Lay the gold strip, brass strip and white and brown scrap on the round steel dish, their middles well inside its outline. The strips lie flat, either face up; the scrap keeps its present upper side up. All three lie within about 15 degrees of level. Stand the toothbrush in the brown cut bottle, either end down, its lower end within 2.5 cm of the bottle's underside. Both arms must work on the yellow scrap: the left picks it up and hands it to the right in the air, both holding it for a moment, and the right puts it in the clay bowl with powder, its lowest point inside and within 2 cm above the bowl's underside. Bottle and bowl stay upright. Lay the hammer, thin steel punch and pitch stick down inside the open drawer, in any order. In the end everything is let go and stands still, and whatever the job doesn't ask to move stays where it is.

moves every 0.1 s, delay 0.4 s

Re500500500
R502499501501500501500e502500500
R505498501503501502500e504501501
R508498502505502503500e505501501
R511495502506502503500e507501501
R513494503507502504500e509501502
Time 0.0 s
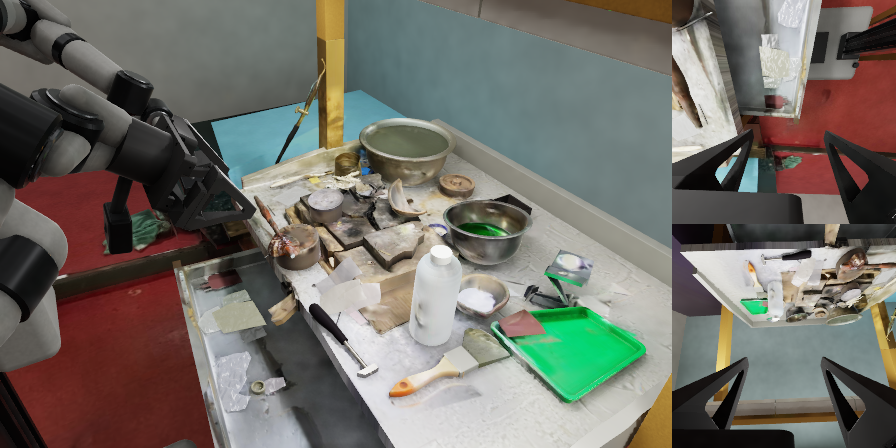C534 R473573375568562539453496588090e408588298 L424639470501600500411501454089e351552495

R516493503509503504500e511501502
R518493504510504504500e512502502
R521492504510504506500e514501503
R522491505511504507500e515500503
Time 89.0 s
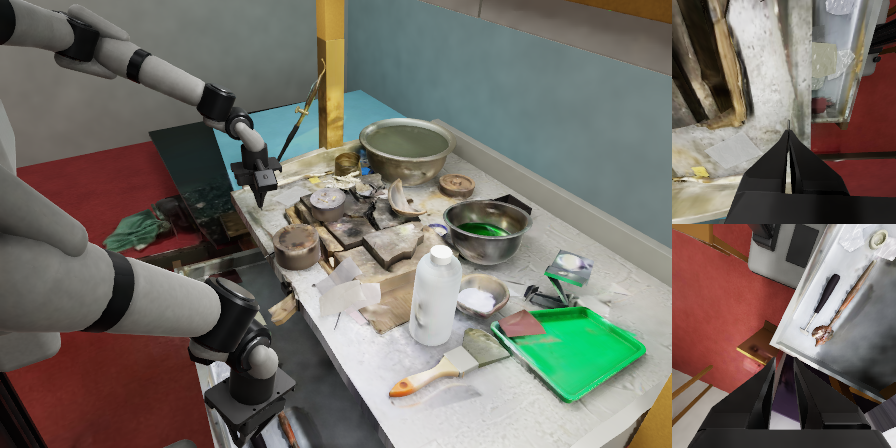C534 R469658350483598489564519574022e435540314 L453652490501600492405498469002e374559493

L482494489501512497500
L483497491501512497500
L482498488501515496500
L484499488500513497500
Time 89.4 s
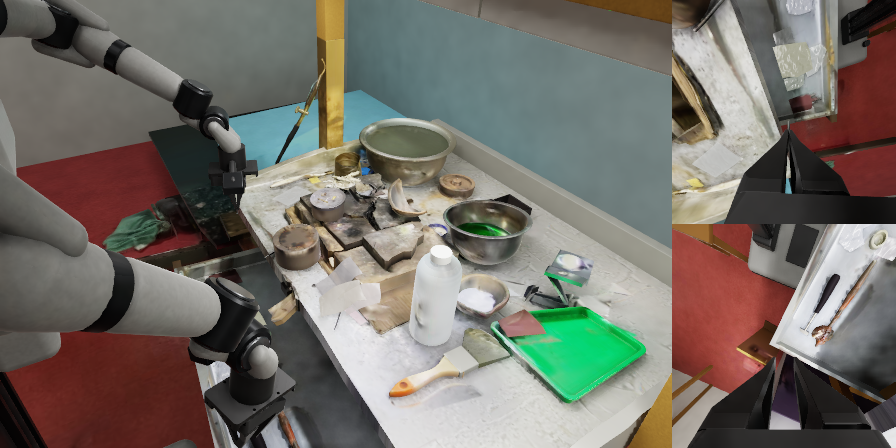C534 R469658350483598489564519574022e435540314 L441652483499600490401497488002e366554494

L487507491500512496500
L489514492500515495500
L490514490500512497500
L495520493499512498500
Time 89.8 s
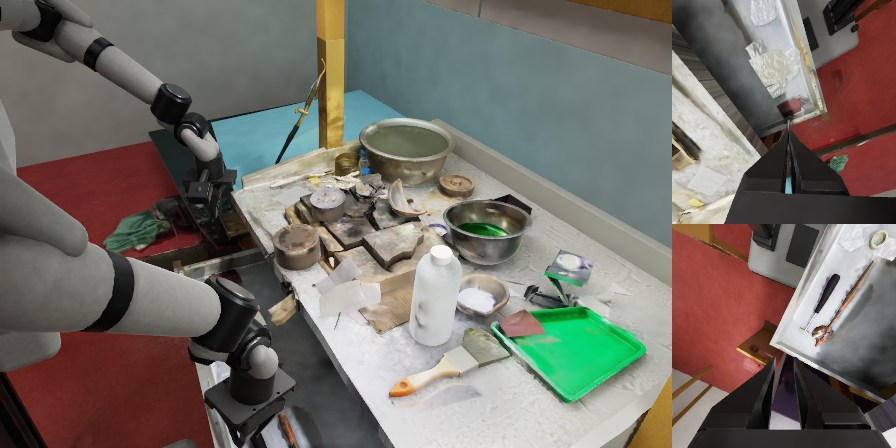C534 R469658350483598489564519574022e435540314 L432654479496600491400496503002e360551494

L503526497500515497500
L504524498500512497500
L504526495498512498500
L508529498498515497500
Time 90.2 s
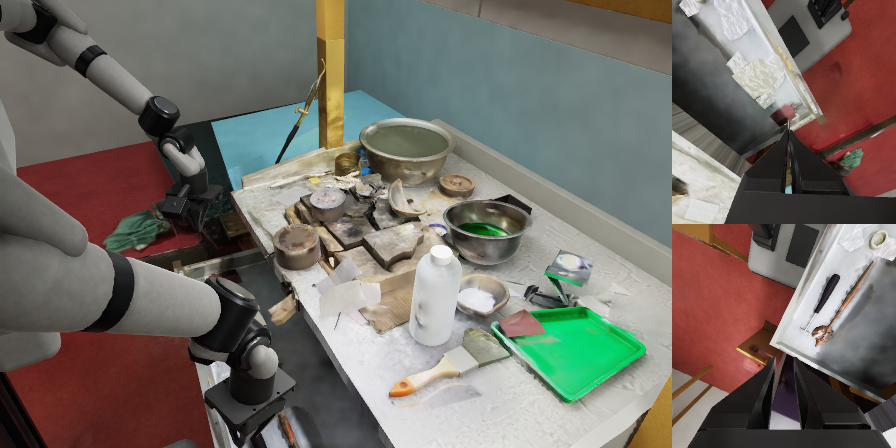C534 R469658350483598489564519574022e435540314 L424661476496600492403498523002e359553494

L509526500499512498500
L511525497499512497500e512524499
L514527497499515496500e514527497
L510525498499512497500
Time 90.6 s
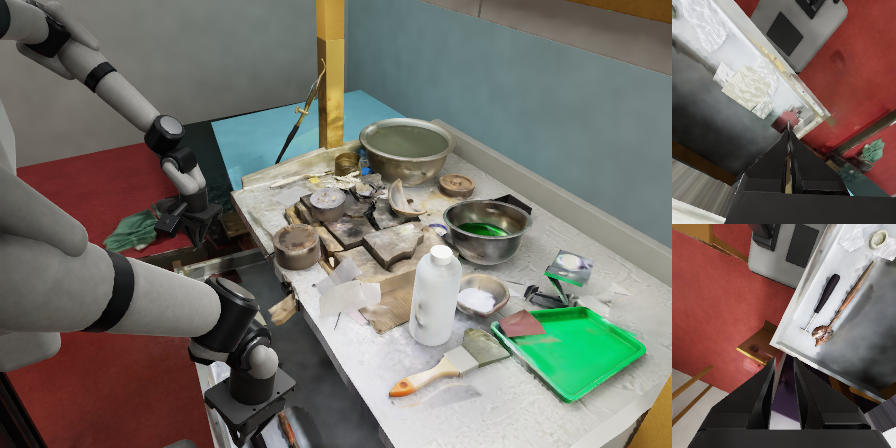C534 R469658350483598489564519574022e435540314 L422674476494600493409498542002e364560494

L507527496498510498500
L511528497498510498500
L512528498498508498500
L510514495498504497500
